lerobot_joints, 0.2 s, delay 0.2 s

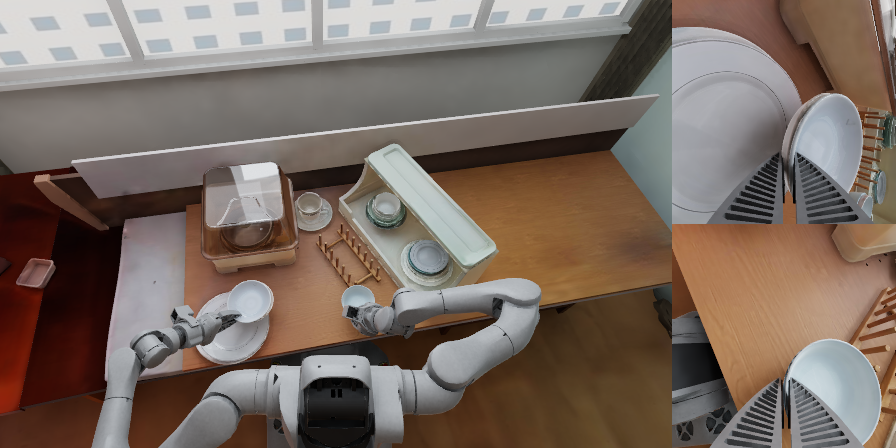R joints 14 -63 -115 -153 84 -58 -43, 332 -76 75, 37 26 -89, 92 -25 31, 6. L joints 131 44 -48 -119 -144 50 34, 319 321 102, 52 -48 -70, 53 -47 71, 11. Camera -164 23 1414, 55 -2 -84, 0 -100 3
{"right_j1.pos": 13.8, "right_j2.pos": -62.7, "right_j3.pos": -114.7, "right_j4.pos": -153.1, "right_j5.pos": 83.8, "right_j6.pos": -57.9, "right_j7.pos": -42.6, "right_grip.pos": 5, "left_j1.pos": 130.8, "left_j2.pos": 44.4, "left_j3.pos": -47.7, "left_j4.pos": -118.6, "left_j5.pos": -144.0, "left_j6.pos": 49.7, "left_j7.pos": 34.2, "left_grip.pos": 9}

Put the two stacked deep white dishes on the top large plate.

{"right_j1.pos": 15.2, "right_j2.pos": -76.7, "right_j3.pos": -117.7, "right_j4.pos": -155.4, "right_j5.pos": 73.1, "right_j6.pos": -58.0, "right_j7.pos": -33.4, "right_grip.pos": 0, "left_j1.pos": 135.9, "left_j2.pos": 33.7, "left_j3.pos": -53.8, "left_j4.pos": -113.8, "left_j5.pos": -139.4, "left_j6.pos": 58.0, "left_j7.pos": 28.0, "left_grip.pos": 0}
